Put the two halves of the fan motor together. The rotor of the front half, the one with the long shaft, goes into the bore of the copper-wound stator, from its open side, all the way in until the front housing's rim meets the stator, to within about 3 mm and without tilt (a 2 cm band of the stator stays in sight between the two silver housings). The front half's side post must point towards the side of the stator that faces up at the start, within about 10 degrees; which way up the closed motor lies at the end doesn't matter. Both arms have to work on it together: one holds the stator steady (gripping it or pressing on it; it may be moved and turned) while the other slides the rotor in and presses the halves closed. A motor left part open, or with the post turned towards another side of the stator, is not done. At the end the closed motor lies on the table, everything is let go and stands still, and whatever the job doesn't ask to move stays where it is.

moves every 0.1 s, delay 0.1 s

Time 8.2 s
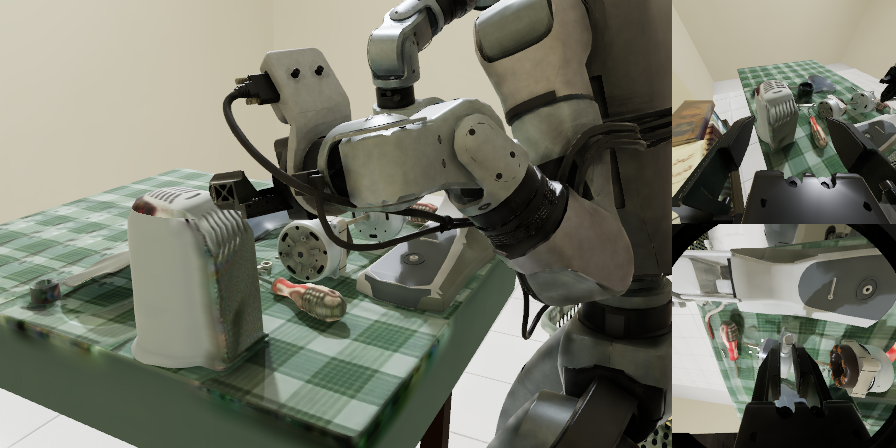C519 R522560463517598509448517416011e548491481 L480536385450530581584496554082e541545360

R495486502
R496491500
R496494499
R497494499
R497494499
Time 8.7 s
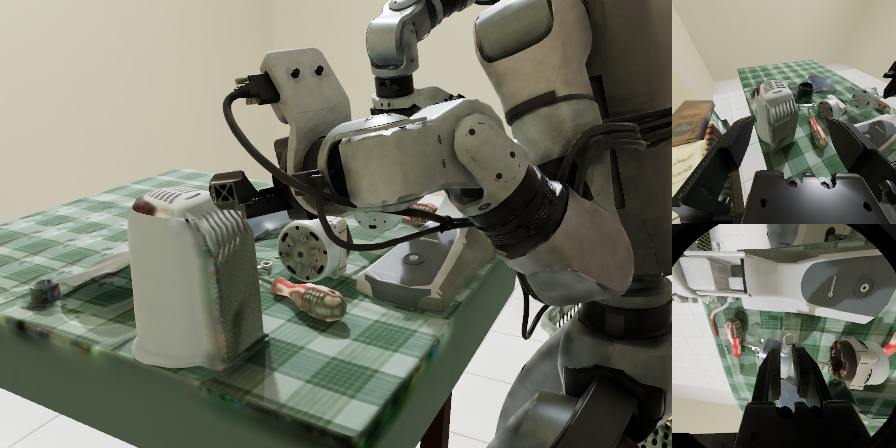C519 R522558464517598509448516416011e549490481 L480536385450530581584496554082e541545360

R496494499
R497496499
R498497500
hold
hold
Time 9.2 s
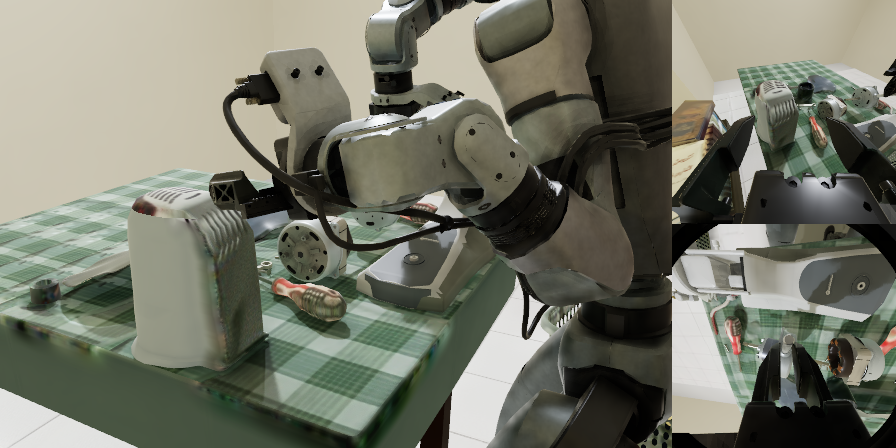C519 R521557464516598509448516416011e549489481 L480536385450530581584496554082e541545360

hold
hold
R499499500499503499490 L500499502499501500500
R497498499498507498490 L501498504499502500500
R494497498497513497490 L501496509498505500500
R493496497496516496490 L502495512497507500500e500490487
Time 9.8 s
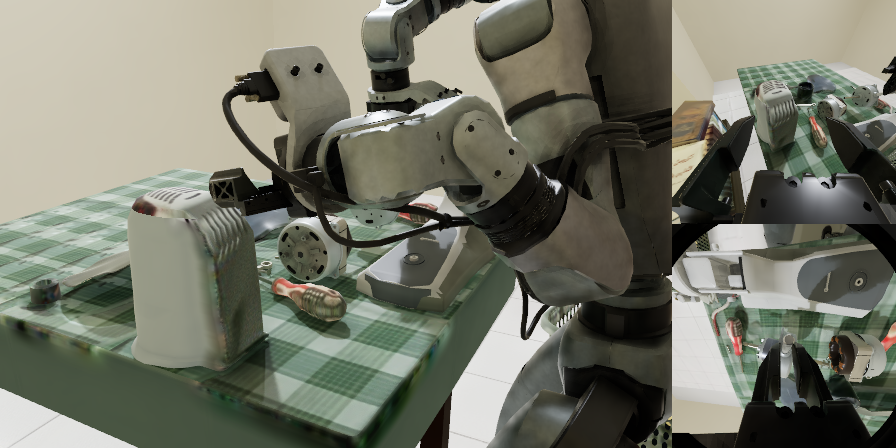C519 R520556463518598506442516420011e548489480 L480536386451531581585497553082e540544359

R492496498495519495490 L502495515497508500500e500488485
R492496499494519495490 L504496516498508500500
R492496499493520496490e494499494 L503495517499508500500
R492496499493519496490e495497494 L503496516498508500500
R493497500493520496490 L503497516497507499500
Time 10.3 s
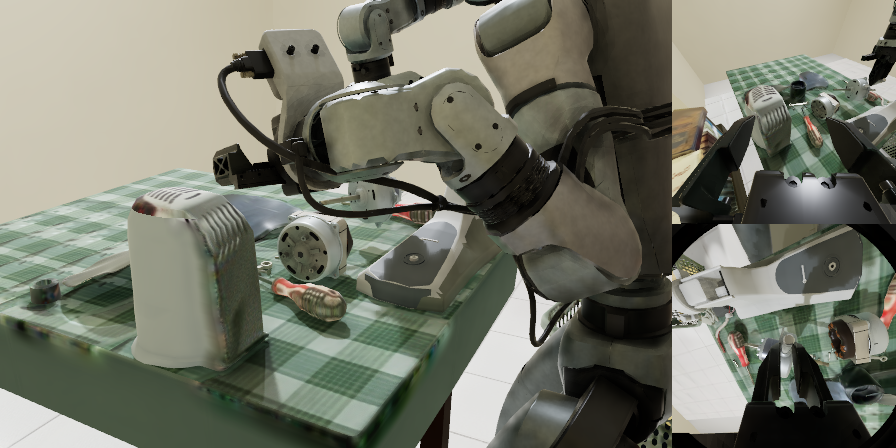C519 R516553463523597493423514438011e546490479 L481534392460535585590500543082e538540355

R493498501493520496490 L503497516497507499500e493491490
R493498502493520497490 L503498516497507499500e493490490
R492498503493520497490 L503499516498508499500
R492497502493520498490 L503499516498508500500
R491497503493520498490e499500499 L503499516497507499500
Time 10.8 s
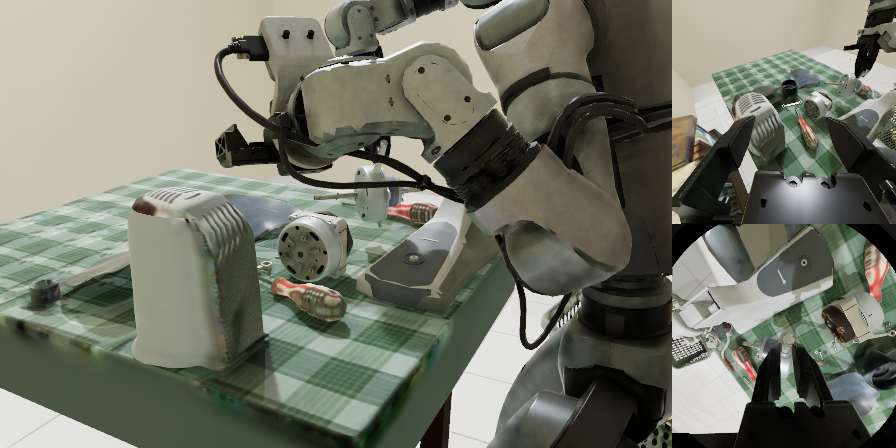C519 R513552464523594476408513462011e546491479 L482533398469539586594502533082e534537352

R493497502493519499490e500499500 L503500516497507499500
R493498505493520499490 L503500516497507499500
R494498505493520500490 L503501516497507499500
R493499505493521500490 L503501516497507499500
R494499505493520500490 L503502516497507499500
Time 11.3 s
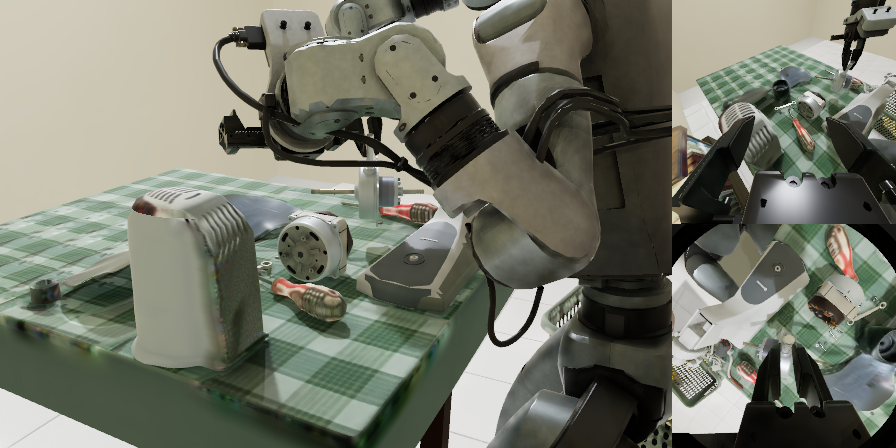C519 R510551465514591462401511489011e547492480 L483532405477544587597503524082e528535351

R493499504493520501490 L503503516497507499500e489492497
R494498504493520502490 L503503516497507499500e489492497
R494498504493520502490 L503503516497508499500
R496500502493520502490 L502503515498507499500
R496500503493520502490 L502504515497507499500
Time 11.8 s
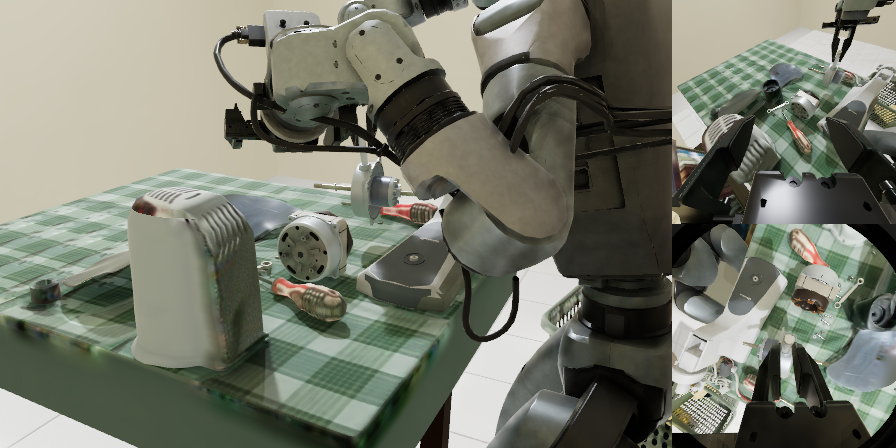C519 R507550468498587451402509519011e551491483 L484533411487549586599504513082e522533351

R497500503493520503490 L502504515497506499500
R497500502493519503490 L502505515497506499500
R497500502494519503490 L502506514497506499500
R497501501494519504490 L502506514497507499500
R498501501494519504490 L501506515497507500500
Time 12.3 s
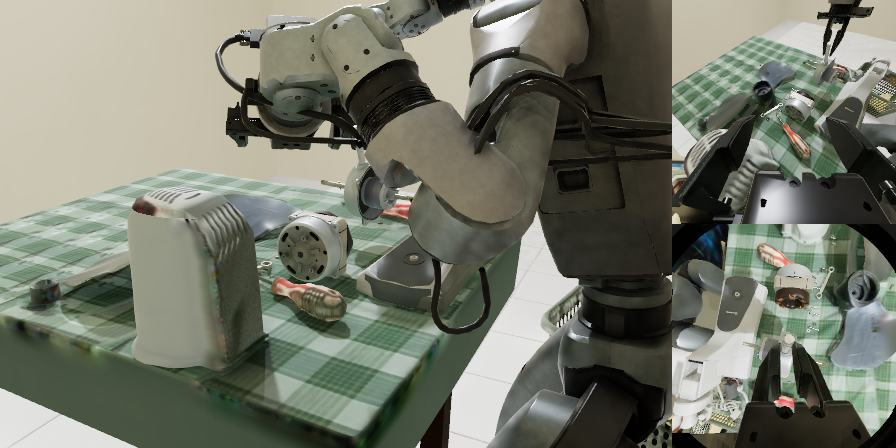C519 R506550471479583449412507547011e558490486 L486535418496553585600504502082e516531352

R498501500494518504490 L501506515497507500500
R498501499495518504490 L501506514496506500500e486490502
R498501500495518505490 L500507513496506500500e486490503
R499501500496517505490 L502506514497507499500
R499501499496517505490 L501506515498507500500
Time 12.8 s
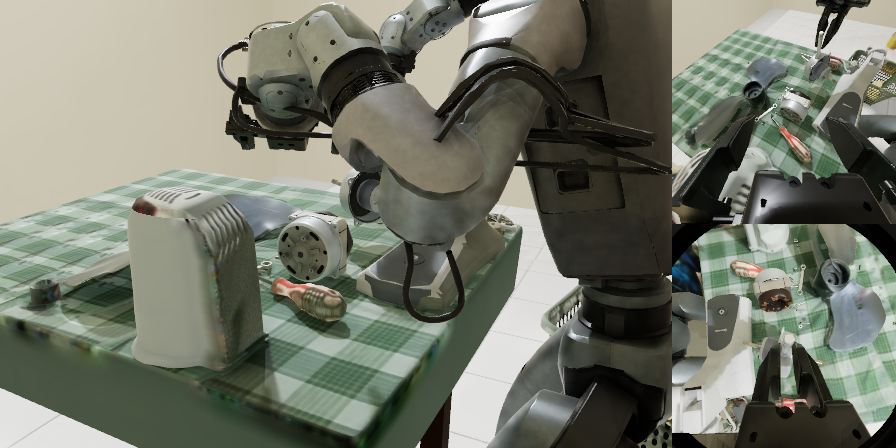C519 R506550473461579453427505568011e564490488 L486538423504557582600504493082e511528354

R499500498496517505490 L501508514497506500500
R499501497496517505490 L500508513497506500500
R499501497497516505490 L499509512496506500500
R499501497497516506490 L499509512496506501500
R499500497497516506490 L500510512496506501500
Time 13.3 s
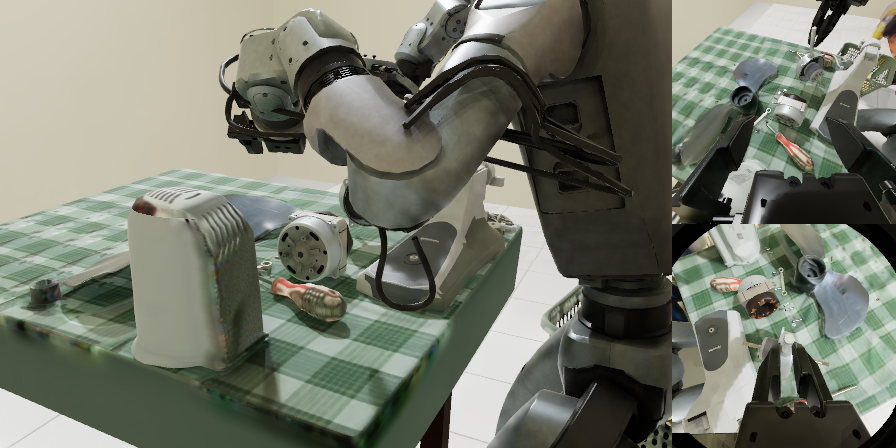C519 R507551474445575463448504585011e570489489 L488541429513561579598502482082e506526357

R499500497498516506490 L500510512496506501500
R498499496498516505490 L499510511497506501500
R498500497498516505490 L498510510497506501500
R498500496498516505490 L498511510496506501500
R498500497499516505490 L499510511496506501500
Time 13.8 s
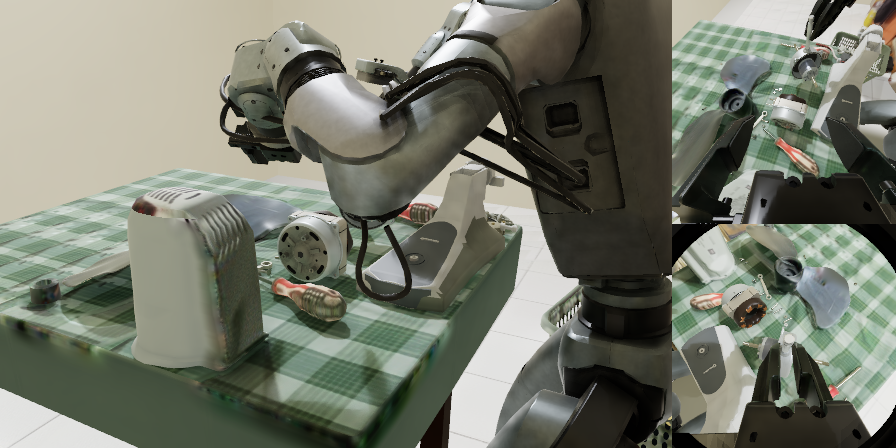C519 R507553475433572480473502596011e574490490 L488546435521565573596502472082e501526362

R496499496499515505490 L499511510497506501500
R496499497499514504490 L499511509497506501500
R497499497499511503490 L498507506498505501500
R497498496499510502490 L498505506498504502500
R496498496499510502490 L498505506499504502500
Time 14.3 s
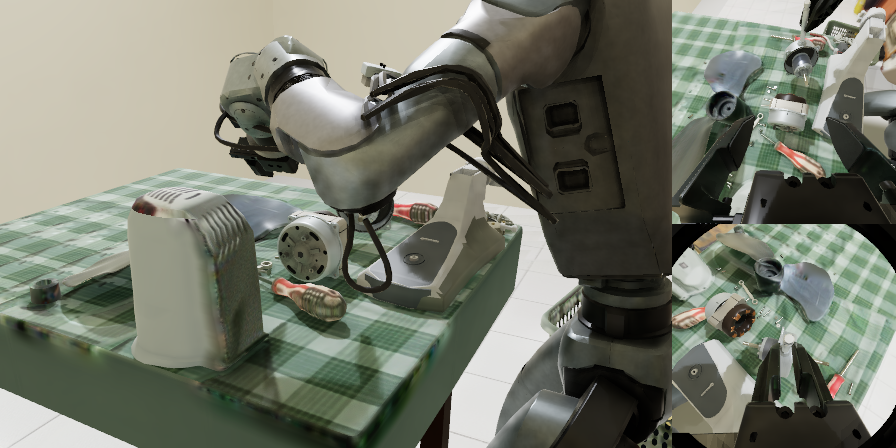C519 R507554475429570495494500600011e575491490 L489551438527568568593499464082e498526367

R496499496499510502490 L498505507499504502500
R497499497499506502490 L497503505499503502500
R497499497499506502490 L497501504499502502500
R497499497499506503490 L497502504500503502500
R497499496499507503490 L497502505500503501500
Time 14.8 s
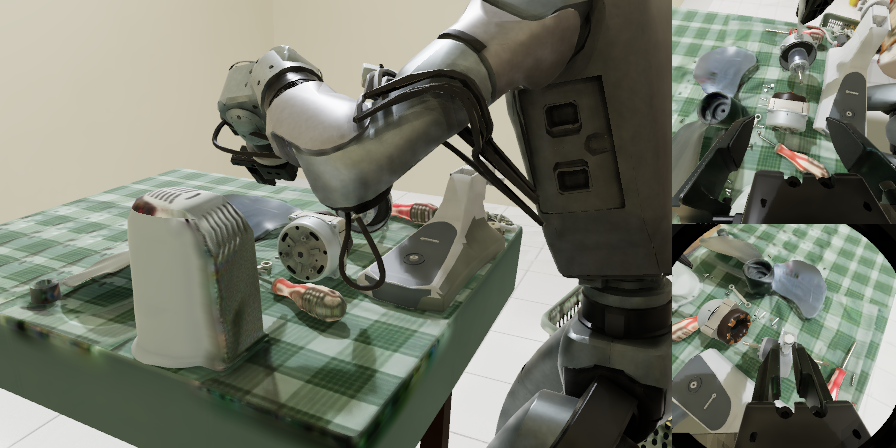C519 R506554475429570504505500600011e573492490 L490554439530570565591498459082e497527369

R497499497500506502490 L497501505500503502500
R497498497500506502490 L497500505
R498498497499505502490 L497500505500502502500
R498498497499504502490 L497500505
R497499497499503502490 L497500504500502502500
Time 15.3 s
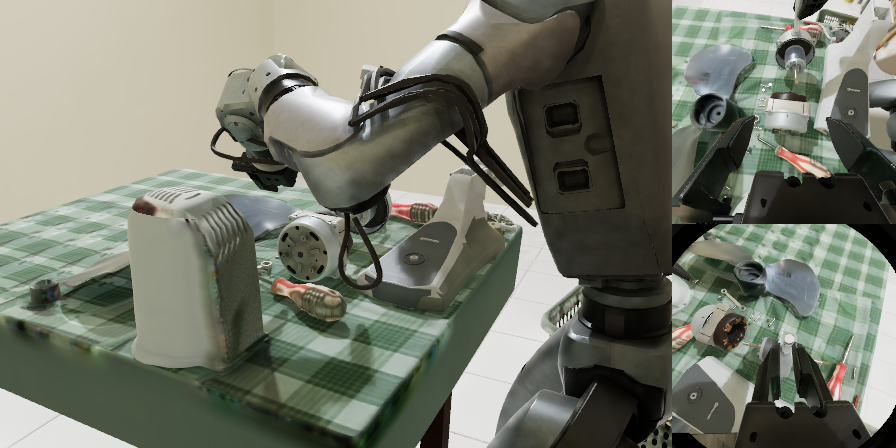C519 R506554475429570510514500599011e572494490 L490556440532571563590498456082e497527371

R497499497499503502490e501509501 L497500504500502502500
R498499497499504502490e501510502 L497499504500502502500
R497497497500504502490 L497499504500502502500
R496495498501503503490 L497499504500502502500
R497497496500502503490 L496498504
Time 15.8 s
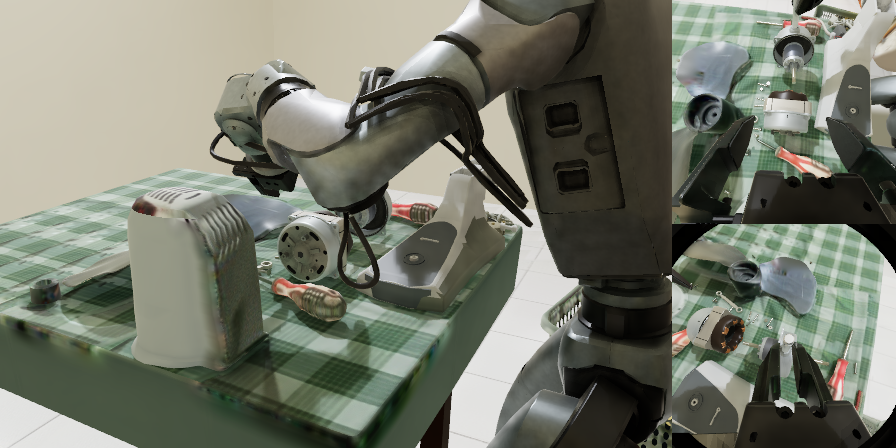C519 R506555475430570514519500598011e572496490 L490558441534572561589497454082e496528372

R498498497499503502490 L496498504501502502500
R498498497499503502490 L496498505501502502500
R498498496499503502490 L497499505501502502500
R498499496500503502490 L497499504500502502500
R498499496500502502490e501508501 L497497504
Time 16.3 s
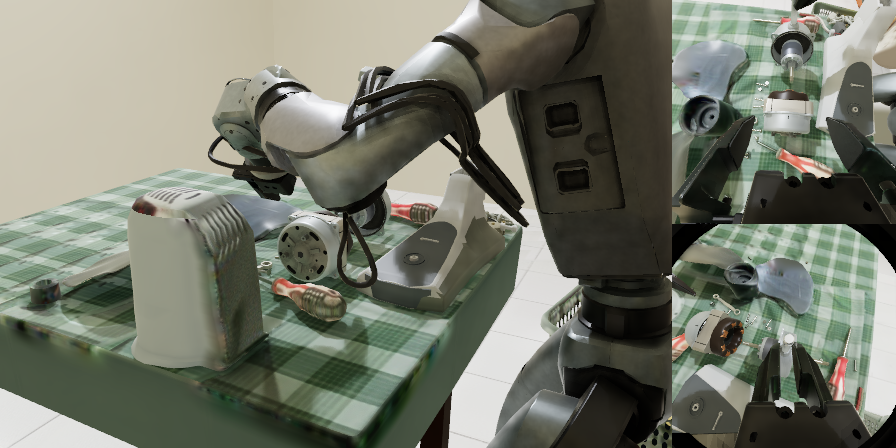C519 R506555475431570517524500597011e571497490 L490560441536572559588496452082e496528373

R498498497e502507501 L496496504
R498497498 L497495503
R496495498501499503490 L496495503
R497496499 L497494503
R498497499 L497496502
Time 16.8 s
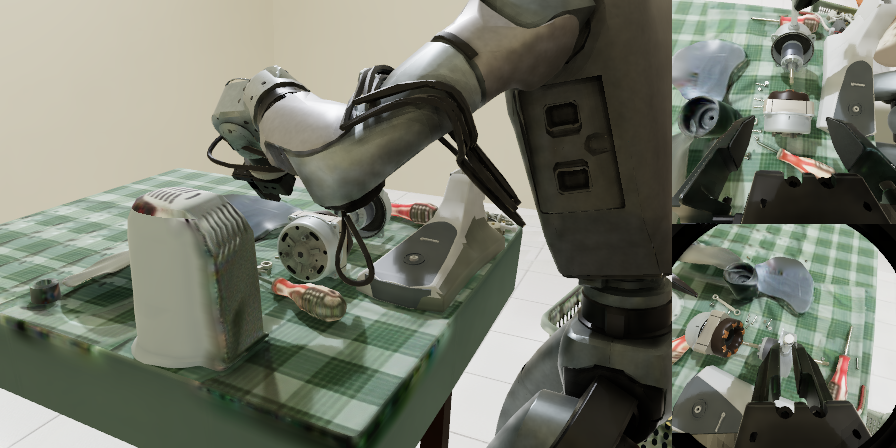C519 R506555475431570518525500597010e571498491 L490559442535573559587497451082e495528374

R498498498 L498497501
L498498501
L499498501
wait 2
L500504500
L501509500499501501500
L501513500
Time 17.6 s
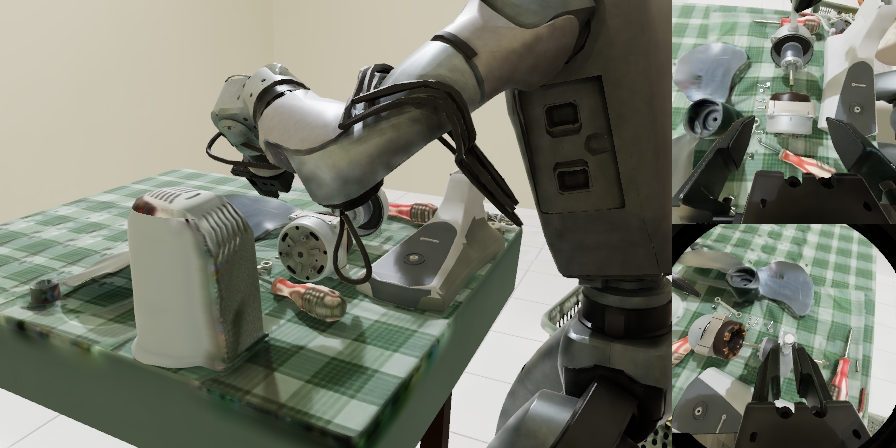C519 R505555474430569518525500597010e571498491 L490559443535573559587498451082e495528374

L503516499497502501500
L504517499497502501500
L503516499497501501500
L503512499
L502511499
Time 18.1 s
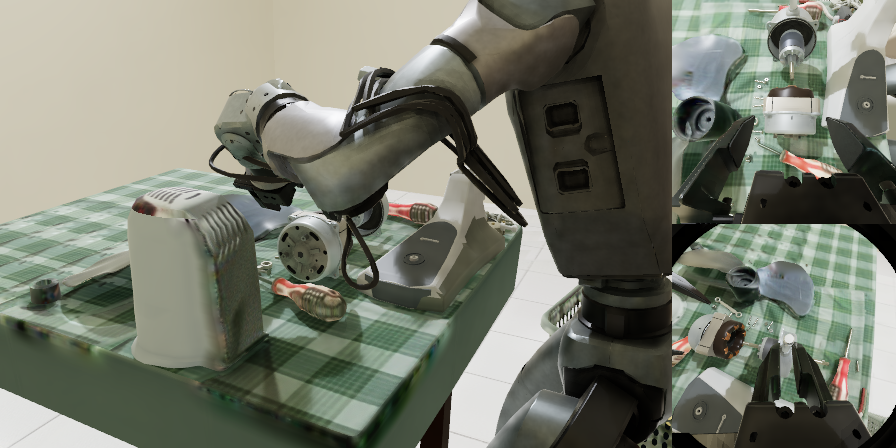C519 R505555474430569518525500597010e571498491 L490564443534575557586499449082e496530375

L503511499
L503512499
L503511499
L502510499
L502508499
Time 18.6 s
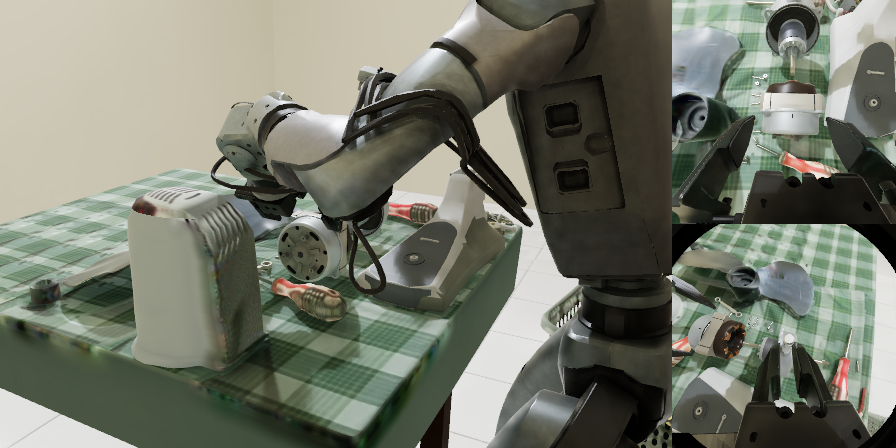C519 R505555474430569518525500597010e571498491 L490567443534575557586499450082e497531375

L503508499
L503509499
L503510498
L503510498
L503508499
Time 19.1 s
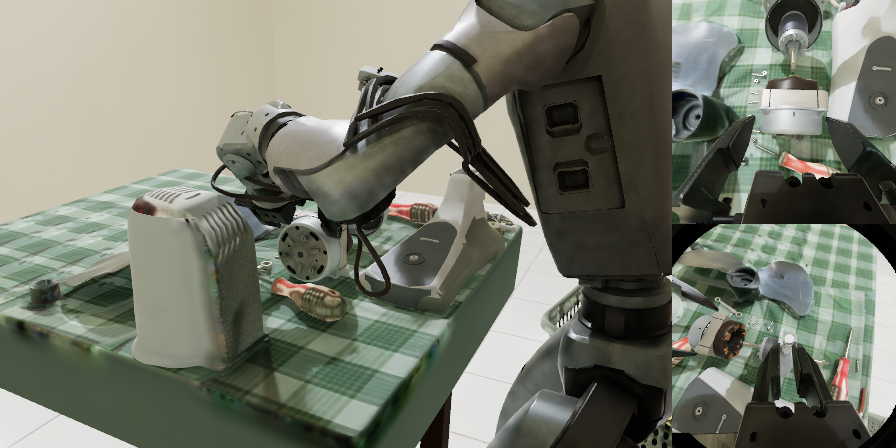C519 R505555474430569518525500597010e571498491 L490570442534575557586499450082e497532375

L503508499
L503509499
L502511499
L502512498
L501512497
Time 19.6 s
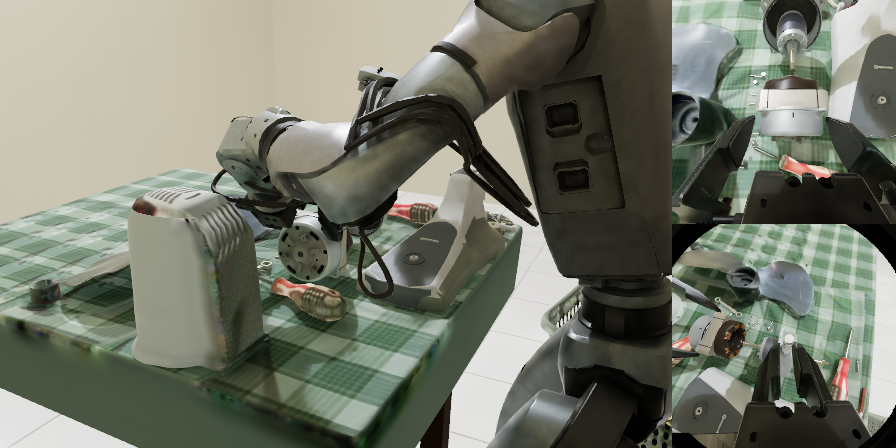C519 R505555474430569518525500597010e571498491 L490570443535574557586500449082e497532376

L502511497
L502511497497500499490
L502511496497499499490
L502510496497499499490
L502510496497499500490
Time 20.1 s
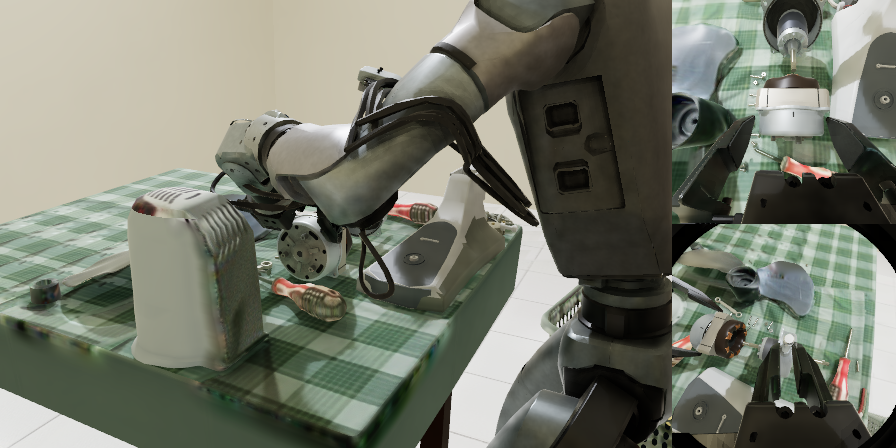C519 R505555474430569518525500597010e571498491 L490571443535574558585500448082e497532376

L502510496497499499490
L502510496497499499490
L502510496497499499490
L502510496497499500490
L502510496497499500490
L502510496497499500490
L502510496496498499490
L502510496496498499490
L502510496497499499490
L502510496
L502510496497499500490
L502510496497499500490
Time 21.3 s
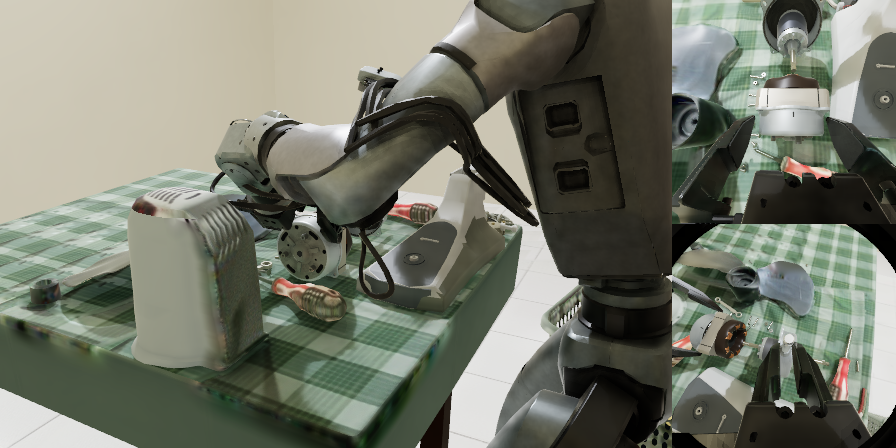C519 R505555474430569518525500597010e571499491 L490571443536573558585500447082e498532376

L502510496496498500490
L502510496497498500490
R498501496500501501490 L502509496497499500490
R495502491500502501490 L501508497
R493502487 L501507497498499499490
R492501487500502501490 L501506497
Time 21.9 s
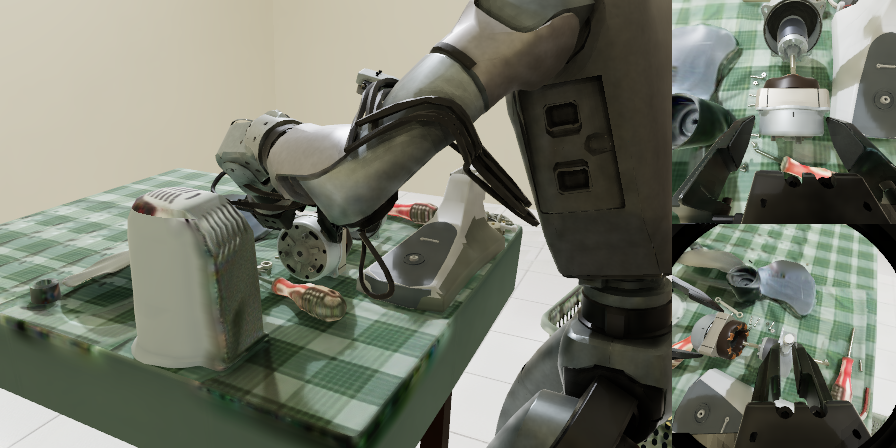C519 R504556471429568518525500597010e568500490 L490571444535574558585500448082e498532376

R494502490 L500506498
R495502491500503500490 L501505498499500500490
R496502495e496512498 L501505498
R496502495e497513498 L501505498
R495501495 L501504498
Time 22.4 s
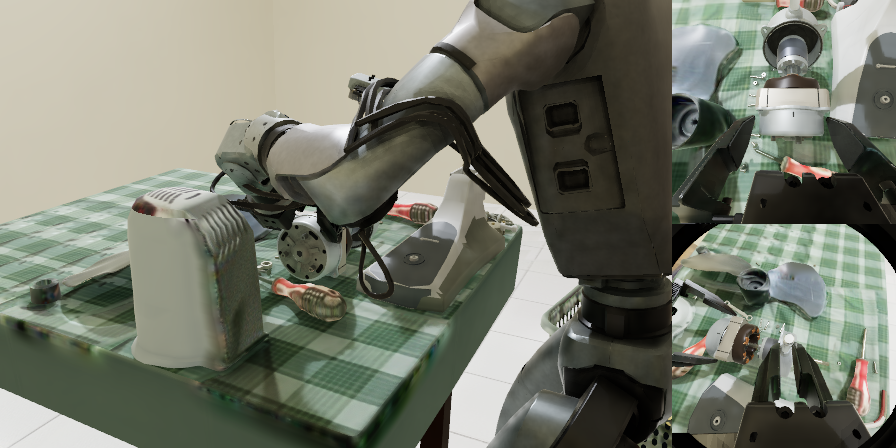C519 R502557467430569520528501596010e563504489 L490571444536574558585500447082e497532376

R493497494 L500504498
R494498495 L500504499
R496500496 L500503499
R496499495 L500503499
R496499495e498510498 L500503499
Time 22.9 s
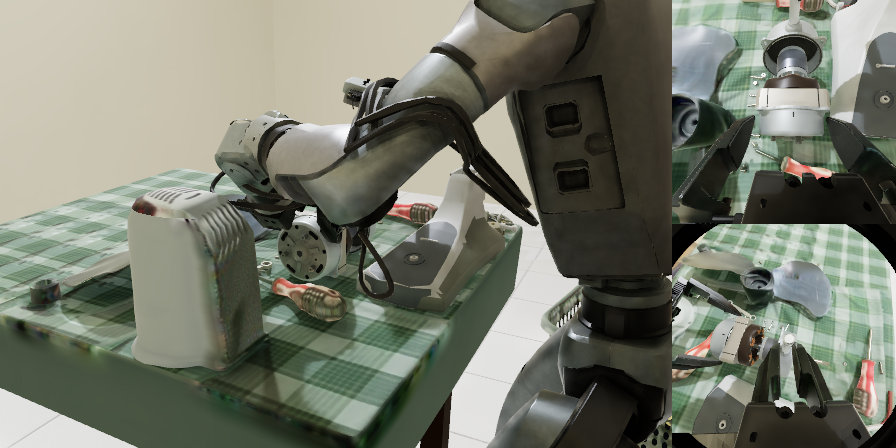C519 R500557464430568520528500596010e561508488 L490571444536574558585500447082e497532376

R496499496e500511498 L500503499
R496498497 L500503499
R495497498 L500502499
R496498497 L500502499
R497500496 L500502499
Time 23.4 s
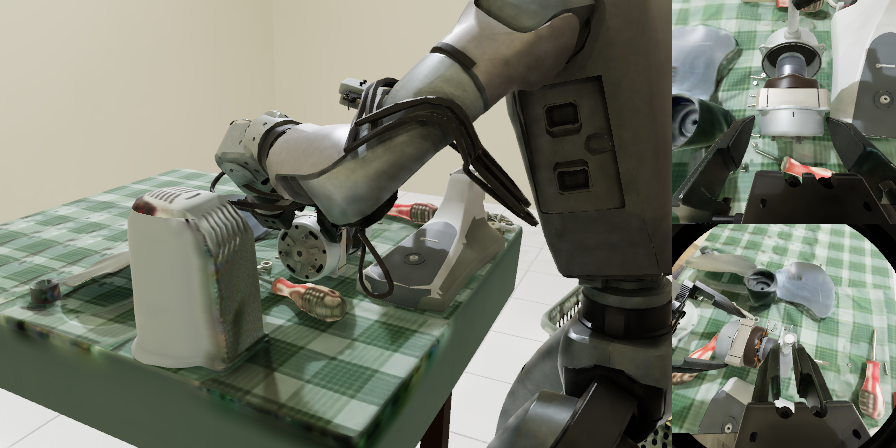C519 R499558462430568520528501596010e560511487 L490571444536574558585500447082e497532376

R498499497 L500502499
R497499497e500509498 L500502499
R497499497e501511498 L500502499
R497499496 L500502499
R496497497 L500502499
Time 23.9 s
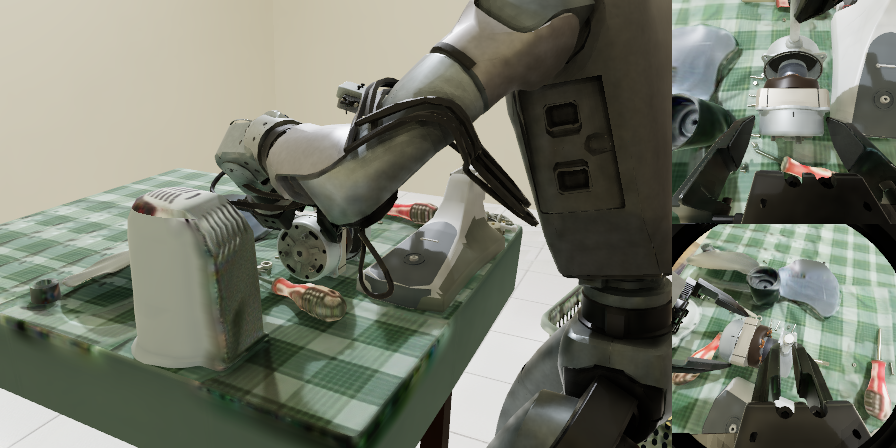C519 R498558461430568520529501596010e560514486 L490571444536574558585500447082e497532376

R497499496 L500502499
R498500496 L500502499
R498499497 L500502499
Re501505499 L500502499
Re502505499 L500502499
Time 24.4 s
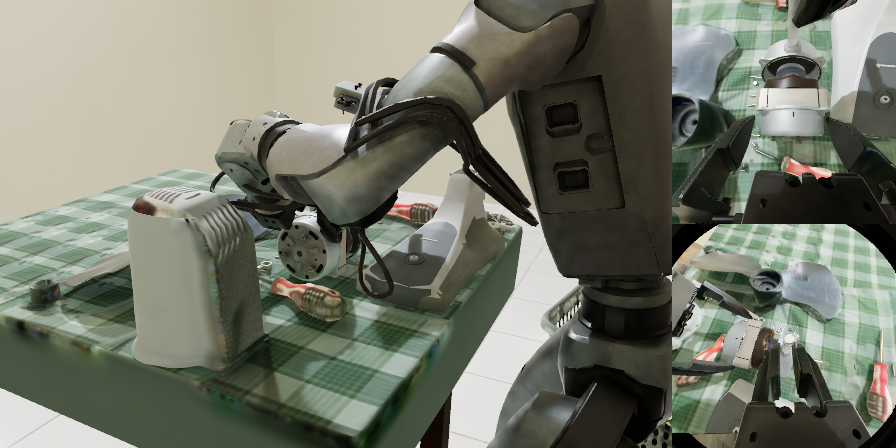C519 R497558460430568521529501596010e559515485 L490571444536574558585500447082e497532376

L500502499
R499498500 L500502499
L500502499
L500502499
L500502499
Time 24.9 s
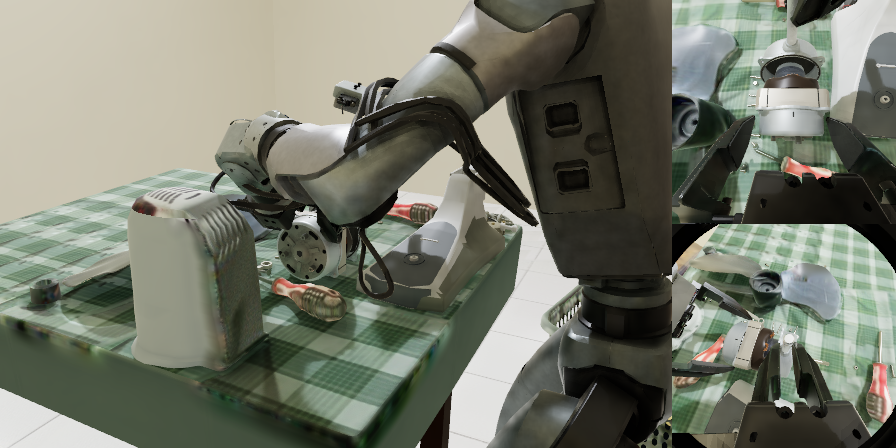C519 R497558460429568521528500596010e559516485 L490571444536574558585500447082e497532376

L500502499
L500502499
L500502499
L500502499
L500502499
R500500499499501501490 L500502499
R500501499 L500502499
R500501498 L500502499
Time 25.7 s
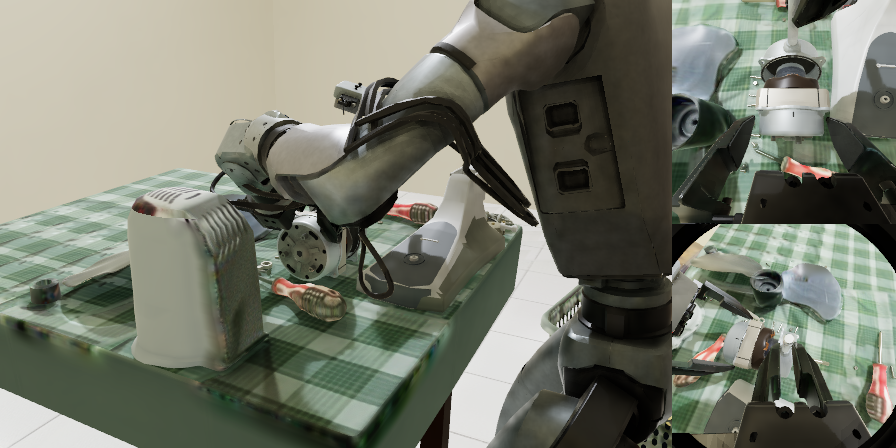C519 R497558459429568520528500596010e559516485 L490571444536574558585500447082e497532376

L500502499
R499501498 L500502499
R499501497e500510496 L500502499
R498501495e499512494 L500502499
R497500496 L500502499
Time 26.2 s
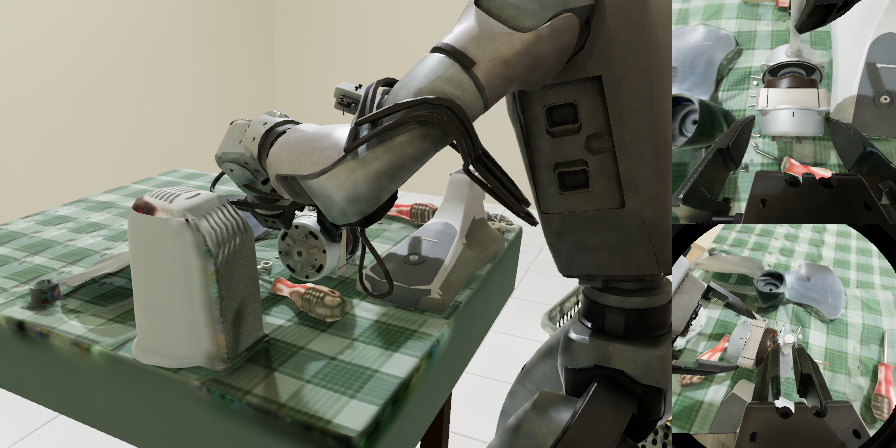C519 R497559458429567520528501596010e559518484 L490571444536574558585500447082e497532376

R496499496 L500502499
R497500496500501500490 L500502499
R497500495 L500502499
R496500495 L500502499
R496500496499501501490e499509495 L500502499
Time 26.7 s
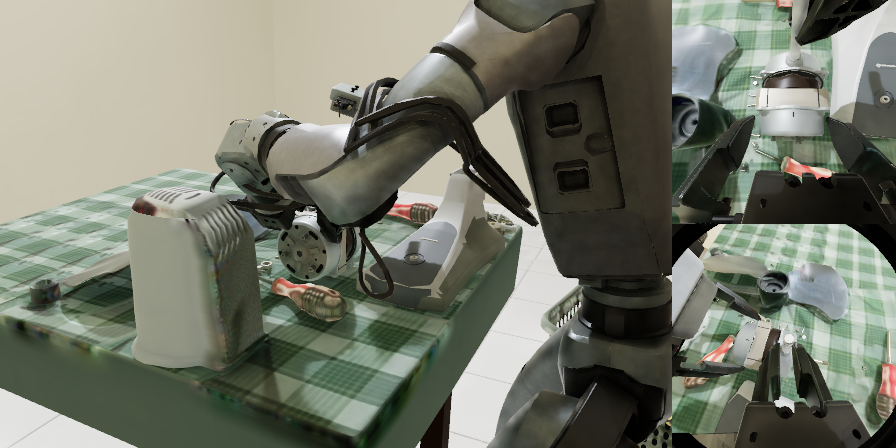C519 R495558455429567520528501596010e558521482 L490571444536574558585500447082e497532376

R497500496e501510495 L500502499
R498499497 L500502499
R498499498 L500502499
R498499497499500501490 L500502499
R497500496 L500502499
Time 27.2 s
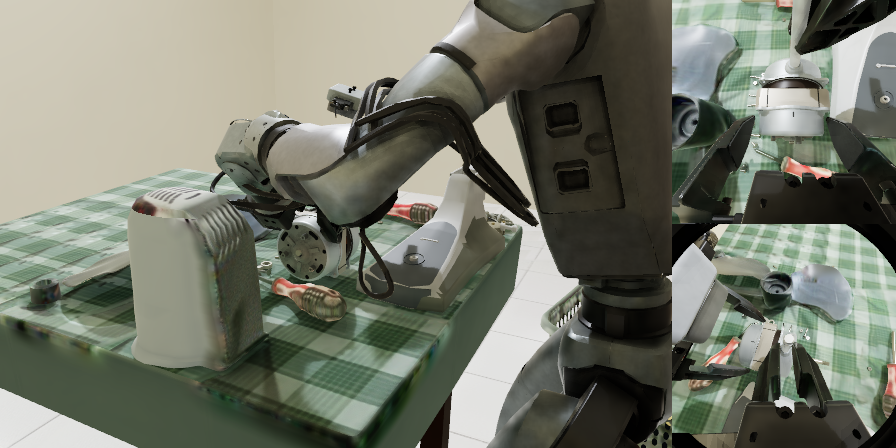C519 R494558454428567520529502596010e557523481 L490571444536574557585500447082e497532376

R497500496 L500502499
R497500496 L500502499
R498500496e501509495 L500502499
R498500497499500501490e502510495 L500502499
R498500497 L500502499
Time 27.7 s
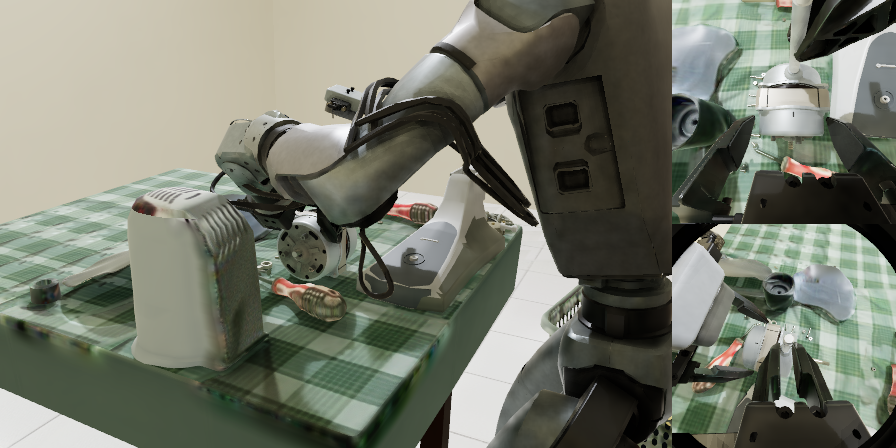C519 R493558453428567520530503595010e556524479 L490571444536574557585500447082e497532376

R497499496 L500502499
R498500497 L500502499
R499500497
R499499497 L500502499
R499499497 L500502499
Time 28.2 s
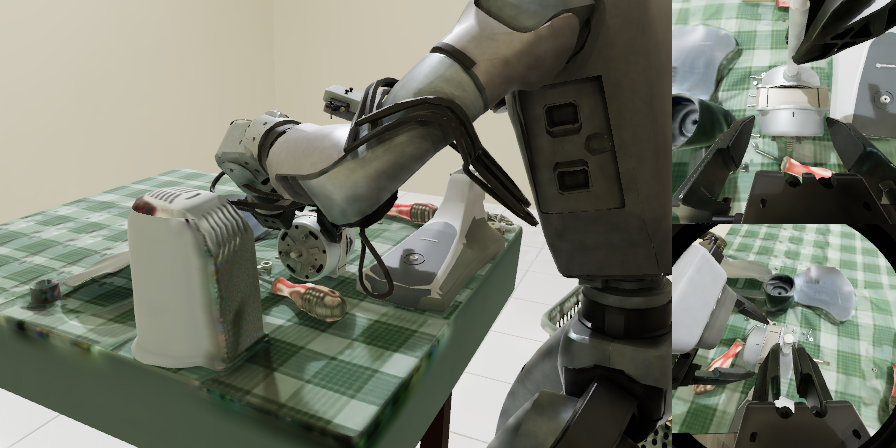C519 R493558453428566521530503595010e556526478 L490571444536574557585500447082e497532376

R499499497 L500502499
R500500497 L500502499
R500500498 L500502499
L500502499
L500502499
L500502499
L500502499
L500502499
hold
L500500500
L500499500500500500490
R500500499499500500490 L500498500500500500514
L500498500
R500500499498500500490 L500497500
L501494501
R501500500e505507498 L501492501
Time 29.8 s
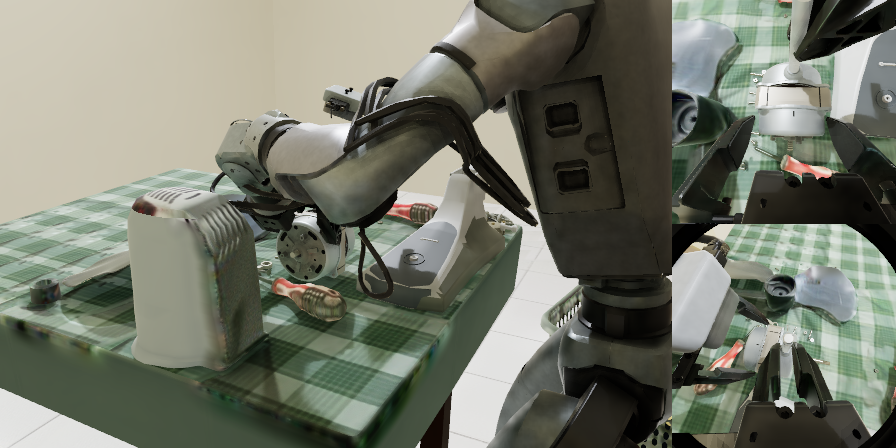C519 R493558452427566520530504595010e557526478 L490571443535575557586499449082e497532376

Re505507497 L502490502
L502488502
L501486503
R500500501500500501526 L501488503503502499500
R500500501500500501526 L501490503503501499500
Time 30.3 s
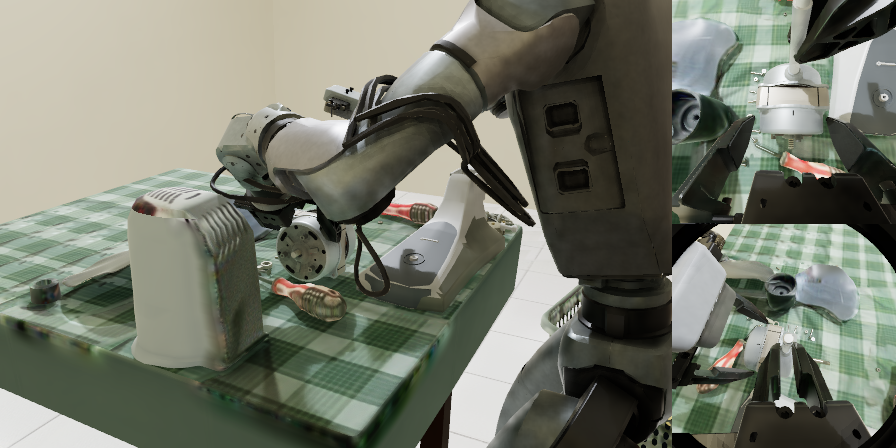C519 R492558451427566518529507595016e557528478 L490570443534576556586500448082e497531376

R501502504502500499519 L500490504503501500500
R503506505502501497500 L500491503503501499500
R503506504 L500491503503501499500
R502504502 L500491503503501499500
R502502500 L500493503
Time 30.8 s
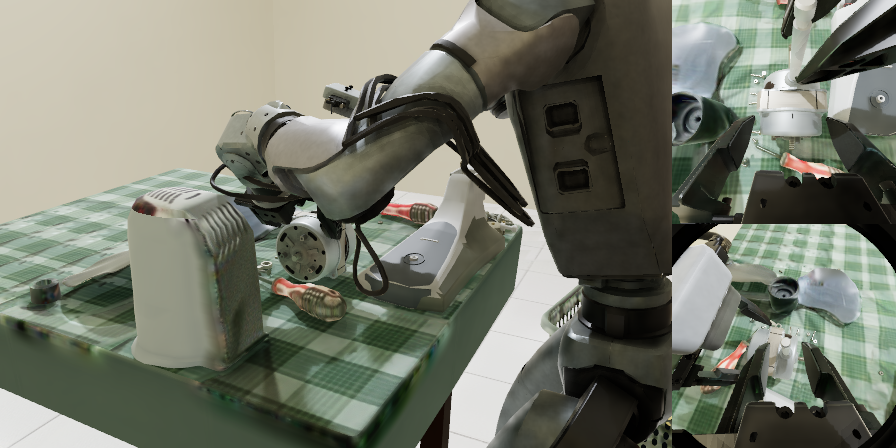C519 R492558452426565518529506596035e557528478 L490569443535575556585500448082e497531376

R502499500 L500494502
R503496499 L500494501
R505490498 L501492501
R506486497 L500490500
R506484497 L501490500
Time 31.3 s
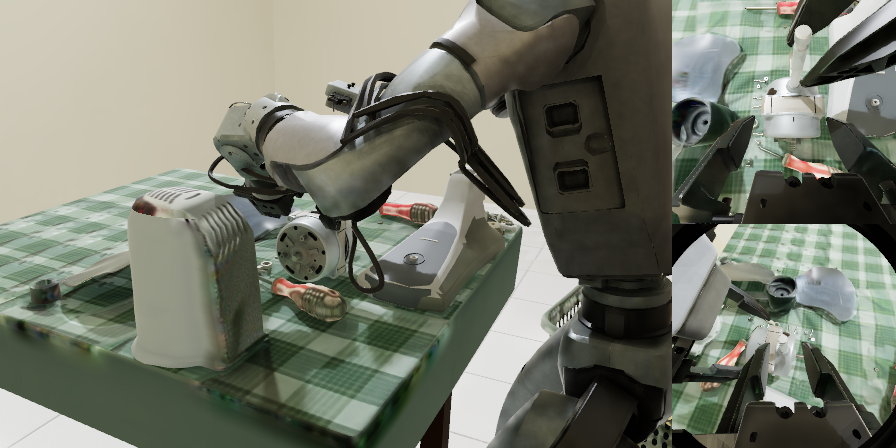C519 R494556452427566519530505595035e558527478 L490565444535574557585501447082e496530376

R507484498500499501514e502500501 L500490500
R508484500500499501514e503499502 L500490500
R509484501500499500508 L500489500
R509484501 L501489500
R507488500 L500492500
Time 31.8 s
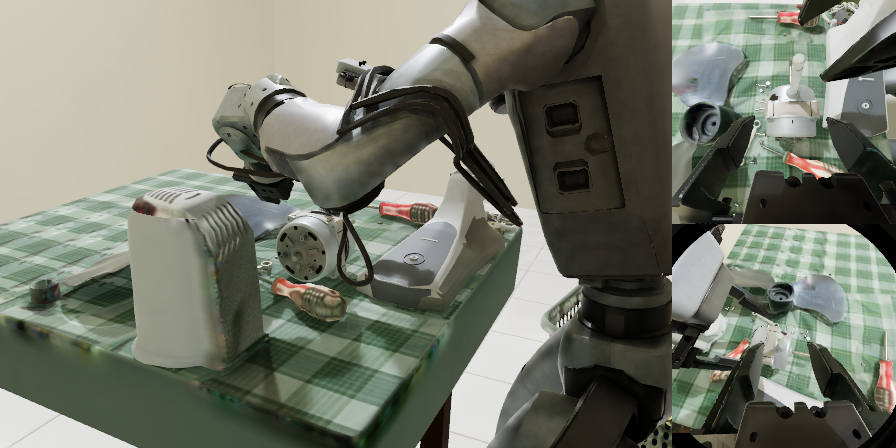C519 R497549452427565519529505595049e558527479 L490561444535574557585501447082e495529376

R507489501 L500493500
R508488503 L500492499
R507489504 L500492499
R504493502 L500495500
R501495502
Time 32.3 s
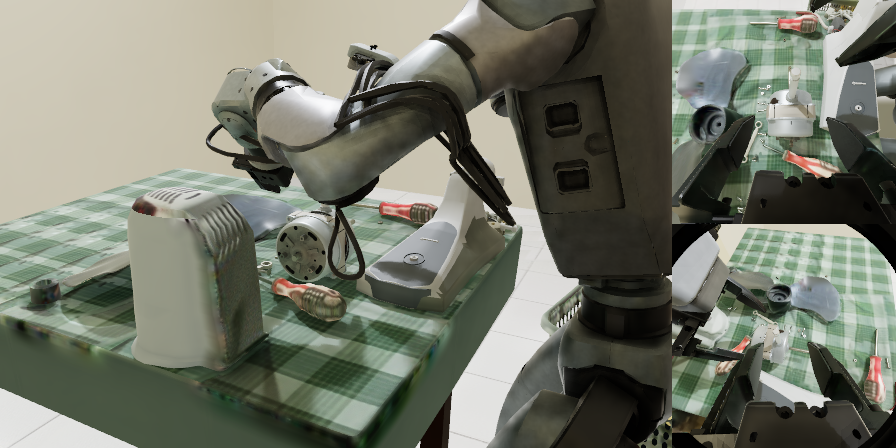C519 R500545453426565518529506595049e560528479 L490558444535574557585501447082e495527376

R500497502e501495504
Re501492507
Re501492507
Re501492507
Re501492507
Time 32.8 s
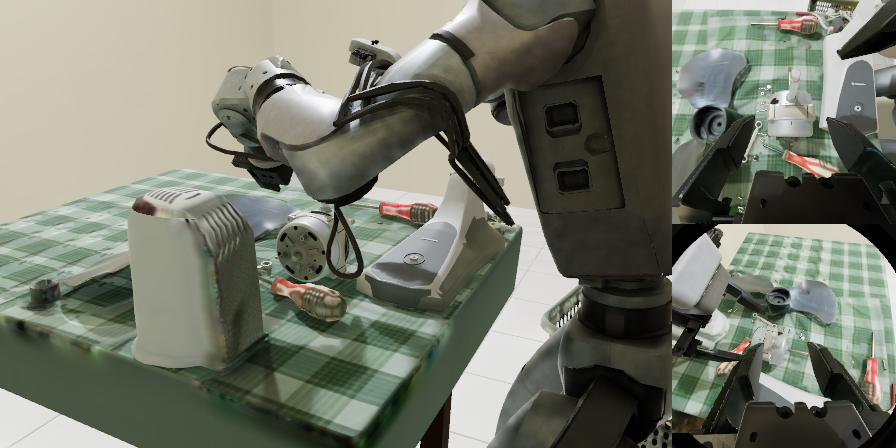C519 R500544454426564519529506596049e560530477 L490557444535574557585500447082e494527376

Re501492507
Re501492507
Re501492507
Re501492507
Re501492507
